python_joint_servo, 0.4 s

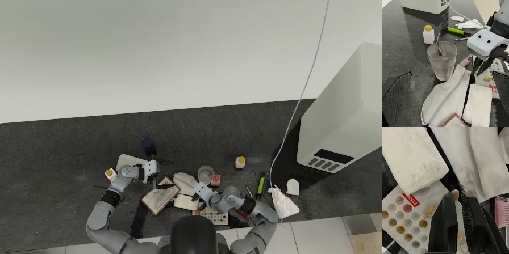R joints -48 -44 42 -22 109 73 -54, 223 -55 39, 27 28 -92, 73 -69 0, 6. L joints -70 74 -72 10 -74 -6 -62, 296 74 185, 8 -95 -31, -100 -9 2, 82. Camera 14 17 1084, 48 -2 -88, -3 -100 1
right.servo_j([-0.834, -0.771, 0.734, -0.383, 1.903, 1.270, -0.943])
right.gripper.move(0.006)
left.servo_j([-1.225, 1.299, -1.261, 0.170, -1.286, -0.113, -1.078])
left.gripper.move(0.082)

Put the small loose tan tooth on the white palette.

right.servo_j([-0.722, -0.886, 0.737, -0.534, 1.871, 1.177, -0.920])
right.gripper.move(0.000)
